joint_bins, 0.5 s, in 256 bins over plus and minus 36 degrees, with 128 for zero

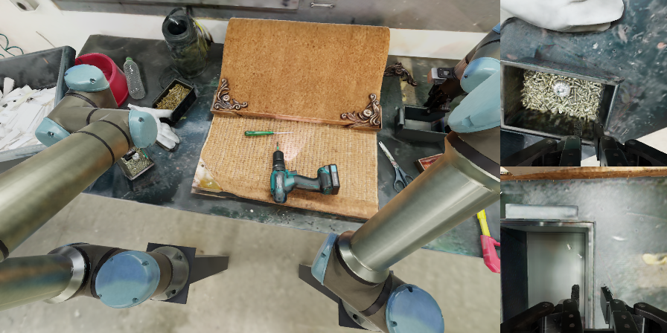R joints 58 -57 88 -121 -90 65, 635 -543 67, 0 1 -100, 99 -11 0, 26. L joints 89 -94 128 -113 -78 -147, 345 492 111, -19 21 -96, -57 -82 -6, 16. Camera 85 3 767, 36 9 -93, 11 -99 -6

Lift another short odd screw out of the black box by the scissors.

125 125 130 128 135 125 0 128 128 128 128 128 128 46
